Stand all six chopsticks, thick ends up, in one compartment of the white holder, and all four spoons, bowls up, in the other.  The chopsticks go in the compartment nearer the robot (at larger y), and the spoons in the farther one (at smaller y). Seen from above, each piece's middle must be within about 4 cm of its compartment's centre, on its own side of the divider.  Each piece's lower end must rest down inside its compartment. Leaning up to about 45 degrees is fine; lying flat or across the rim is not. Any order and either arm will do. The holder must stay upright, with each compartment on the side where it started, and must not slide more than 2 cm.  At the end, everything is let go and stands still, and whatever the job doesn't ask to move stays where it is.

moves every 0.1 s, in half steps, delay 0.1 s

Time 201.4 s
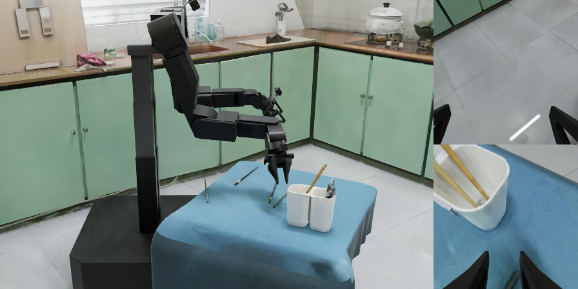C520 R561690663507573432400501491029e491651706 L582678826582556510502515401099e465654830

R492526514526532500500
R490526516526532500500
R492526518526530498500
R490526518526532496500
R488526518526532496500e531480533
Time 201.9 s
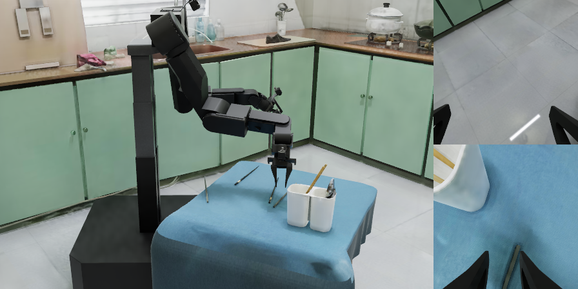C520 R561696668492586450402501517029e501647711 L582678826582556510502515401099e465654830

R492518510518520498500
R492516510514518498500
R488518508514518496500
R490518512516520496500
R494510504510512498500
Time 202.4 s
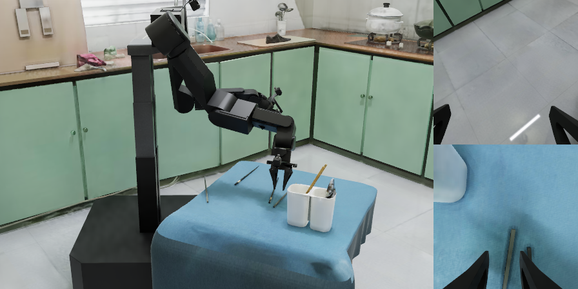C520 R559700671488593465406501535029e506643716 L582678826582556510502515401099e465654830

R496508506510512496500
R494512504510514496500e512490518
R492512506512516496500e514488520
R494508510510514498500
R494510508508510498500
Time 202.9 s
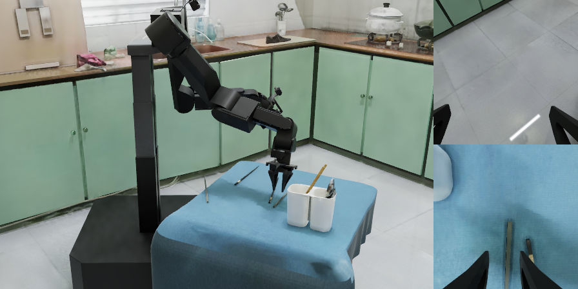C520 R559702673488596474410500543029e508641719 L582678826582556510502515401099e465654830

R492510504504506498500
R492506500
R494504500
R492502496
R492502496
